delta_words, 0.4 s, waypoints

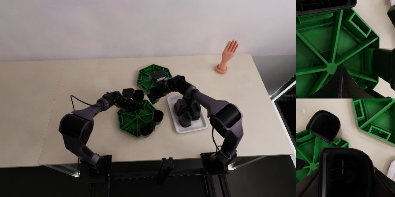R 38 836 520, -36 89 29, 84 18 51, 60. L -74 917 460, 43 89 15, 88 -38 -28, 0. Camera 1010, -1 86 50, 100 1 0

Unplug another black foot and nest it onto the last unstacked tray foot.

R right 2 up 2 near 8 tipnear 11 cw 7 tipleft 7 close 15 L left 41 up 41 away 10 tipaway 4 ccw 11 tipleft 5 open 62
